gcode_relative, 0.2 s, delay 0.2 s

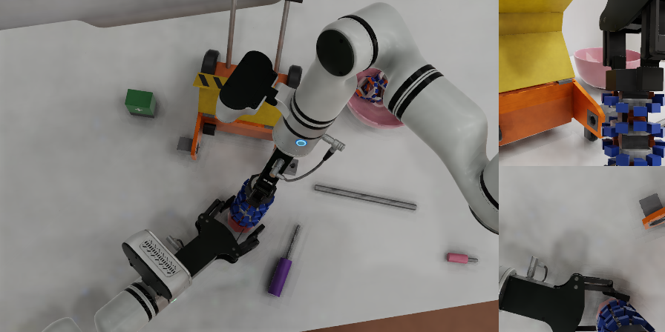R 340 -39 121, -22 32 -92, 77 -53 -36, 42. L 313 -4 32, 53 -76 -38, -82 -57 1, 58. Camera 152 9 975, 25 -4 -97, -15 -99 0

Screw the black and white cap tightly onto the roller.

T1 G91 G1 X-0.3 Y0.3 Z-0.1 A0.0 B0.0 C0.0 S0.0
T2 G91 G1 X-0.1 Y-0.1 Z0.4 A0.0 B0.0 C0.0 S58.8
